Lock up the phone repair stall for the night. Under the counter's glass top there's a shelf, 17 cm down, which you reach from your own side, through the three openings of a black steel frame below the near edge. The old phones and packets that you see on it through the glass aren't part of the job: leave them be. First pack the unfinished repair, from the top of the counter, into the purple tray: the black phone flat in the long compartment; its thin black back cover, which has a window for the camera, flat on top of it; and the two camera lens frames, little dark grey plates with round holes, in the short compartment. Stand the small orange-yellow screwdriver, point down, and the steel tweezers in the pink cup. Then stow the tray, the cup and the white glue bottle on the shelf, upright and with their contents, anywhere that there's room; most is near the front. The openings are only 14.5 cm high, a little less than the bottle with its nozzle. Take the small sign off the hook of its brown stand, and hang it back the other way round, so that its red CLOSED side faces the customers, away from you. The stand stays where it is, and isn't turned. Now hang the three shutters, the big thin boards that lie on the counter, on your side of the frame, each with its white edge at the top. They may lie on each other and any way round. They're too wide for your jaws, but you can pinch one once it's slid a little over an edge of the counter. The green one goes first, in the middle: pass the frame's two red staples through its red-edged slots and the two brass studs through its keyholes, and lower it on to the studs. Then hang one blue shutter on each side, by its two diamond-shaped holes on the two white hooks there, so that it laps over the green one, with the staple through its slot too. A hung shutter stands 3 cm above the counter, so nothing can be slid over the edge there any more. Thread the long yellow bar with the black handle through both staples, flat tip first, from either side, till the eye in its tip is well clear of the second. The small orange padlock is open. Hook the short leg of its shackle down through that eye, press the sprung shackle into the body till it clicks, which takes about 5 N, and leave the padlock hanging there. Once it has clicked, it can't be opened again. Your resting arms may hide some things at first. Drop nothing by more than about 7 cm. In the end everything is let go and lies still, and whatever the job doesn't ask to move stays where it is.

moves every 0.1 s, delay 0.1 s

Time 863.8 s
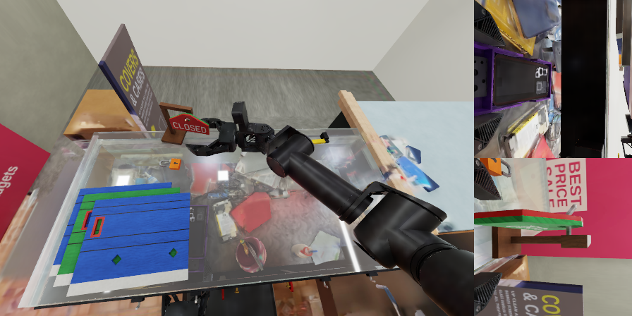C560 R466621342404521517517500599088e575584263 L475662256499533594600500501084e439581158

Re502496505 L501505504e494508511
Re502495505 L501506504
L500504503
L500502502501499500514
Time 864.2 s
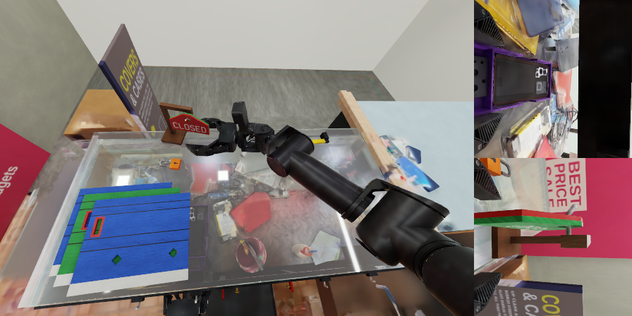C560 R465621342404520517517500599088e576583264 L475665257499533594600499501084e438583160

L501501502500499500510
L501501501500500500508
hold
hold
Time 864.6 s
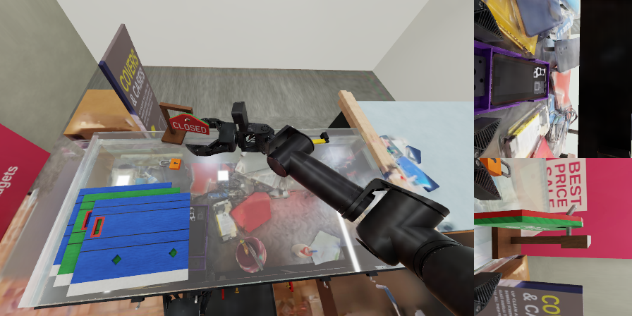C560 R465621342404521517517500599088e576583264 L475664257498532595600499502093e439583161

hold
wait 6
R492501502 L500498487
R484503503 L500496474
R480502502 L501496463499502500500
